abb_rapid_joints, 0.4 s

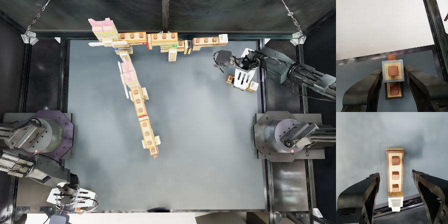R joints -52 -3 39 -2 53 -31, 233 -295 52, 0 0 -100, 94 -33 0, 49. L joints -38 -7 58 -66 37 113, -263 311 54, -65 5 -76, 9 100 -1, 31. Camera 0 0 850, 11 -2 -99, 0 -100 2
T_ROB_R: MoveAbsJ [-52.0,-2.8,39.0,-2.0,52.6,-30.9], vmax, fine, tool0;
T_ROB_R: g_MoveTo 48.5;
T_ROB_L: MoveAbsJ [-38.2,-7.1,58.4,-65.9,36.9,113.2], vmax, fine, tool0;
T_ROB_L: g_MoveTo 31.1;

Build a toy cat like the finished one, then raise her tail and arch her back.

T_ROB_R: MoveAbsJ [-52.6,-2.7,39.1,-2.1,52.8,-30.6], vmax, fine, tool0;
T_ROB_R: g_MoveTo 49.0;
T_ROB_L: g_MoveTo 0.0;
